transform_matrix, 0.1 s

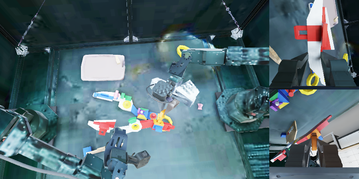R -24 -84 202, -62 34 -71, -66 -71 24, 11. L -70 93 152, 75 -3 -66, 61 -35 71, 24. Camera -168 27 795, 37 -3 -93, -9 -100 -1
right matrix: 0.426 -0.659 -0.620 -0.024 -0.616 -0.713 0.336 -0.084 -0.663 0.239 -0.710 0.202; gripper: 0.011
left matrix: 0.255 0.615 0.746 -0.070 0.937 -0.348 -0.034 0.093 0.239 0.708 -0.665 0.152; gripper: 0.024

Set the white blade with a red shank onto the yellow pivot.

right matrix: 0.533 -0.577 -0.619 -0.027 -0.491 -0.807 0.329 -0.082 -0.689 0.129 -0.714 0.201; gripper: 0.007
left gripper: 0.011
